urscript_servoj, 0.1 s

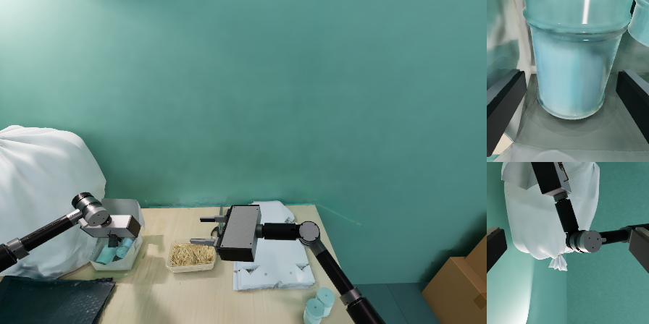R joints 128 -93 -117 -72 81 58 118, 568 127 257, 17 97 -17, -98 18 1, 69. L joints -122 -56 138 -90 -34 76 141, 694 444 53, 31 0 -95, 1 100 0, 51. Torso joints 557. Base. Camera 138 1 770, 83 1 -55, 0 -100 -1
servoj([2.2293, -1.6225, -2.0470, -1.2496, 1.4153, 1.0094, 2.0525]) # right
rq_move(39) # right
servoj([-2.1217, -0.9818, 2.4040, -1.5772, -0.5887, 1.3310, 2.4563]) # left
rq_move(95) # left
set_torso([0.557])
set_base([0.000, 0.000, 0.0000])

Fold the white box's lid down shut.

rq_move(36) # right
servoj([-2.1606, -0.9593, 2.3907, -1.6335, -0.6292, 1.4027, 2.4496]) # left
rq_move(117) # left
set_base([0.000, 0.000, -0.0004])
